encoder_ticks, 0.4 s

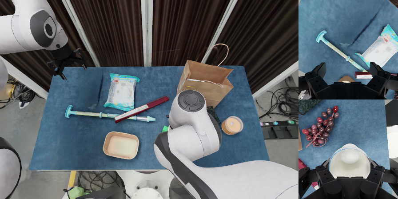R joints 19 -16 0 -160 -2 144 76, 351 -128 154, 1 -2 -100, -98 18 -1, 67. L joints 15 15 -9 -103 -1 106 -75, 573 315 258, -19 -7 -98, 60 -80 -5, 85. Camera 175 -19 872, 41 1 -91, 2 -100 -1
2270,1865,2046,226,2025,3685,2917,67,2224,2220,1950,879,2039,3259,1198,85

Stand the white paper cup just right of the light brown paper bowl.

2316,1861,2123,218,2087,3691,3083,67,2224,2220,1950,879,2039,3259,1198,85
